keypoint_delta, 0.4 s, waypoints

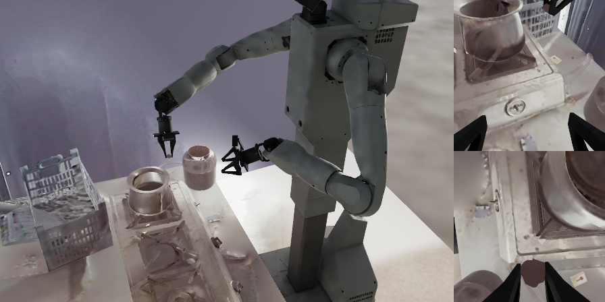R -237 1087 1561, 10 91 -40, -97 0 -23, 22. L -10 1101 1508, -91 42 3, 3 0 100, 74. Base. Head 0 54. Camera 1393, 0 56 83, 100 0 0

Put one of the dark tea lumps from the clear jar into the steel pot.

R440492395485498490495496495 L500500500501500504500500495 B500500500
